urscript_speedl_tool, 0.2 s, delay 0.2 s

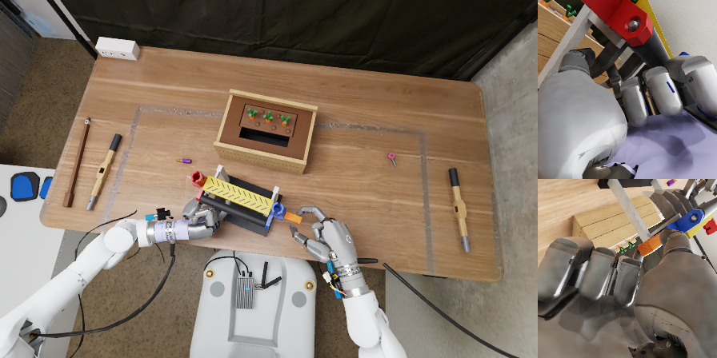R 70 719 85, -77 52 37, -44 -3 -90, 28, tips -63 -141 230, -59 -178 230, -30 -142 132, -10 -145 128, 10 -152 121. L -137 763 179, 44 -26 86, 89 -4 -46, 18, tips -53 159 213, -52 185 215, -24 158 120, -4 160 116, 15 166 107. Camera 882, 0 96 27, 100 0 0

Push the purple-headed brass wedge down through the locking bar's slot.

speedl(in_tool([-0.005, 0.001, -0.006, 0.00, 0.00, 0.00]), a=5) # right
rq_move(169) # right
set_thumb([0.000, 0.000, 0.000]) # right
set_index([0.000, 0.000, 0.000]) # right
set_middle([0.000, 0.000, 0.000]) # right
set_ring([0.000, 0.000, 0.000]) # right
set_little([0.000, 0.000, 0.000]) # right
speedl(in_tool([0.002, 0.005, -0.009, 0.00, 0.00, 0.00]), a=5) # left
rq_move(199) # left
set_thumb([0.000, 0.000, 0.000]) # left
set_index([0.000, 0.000, 0.000]) # left
set_middle([0.000, 0.000, 0.000]) # left
set_ring([0.000, 0.000, 0.000]) # left
set_little([0.000, 0.000, 0.000]) # left
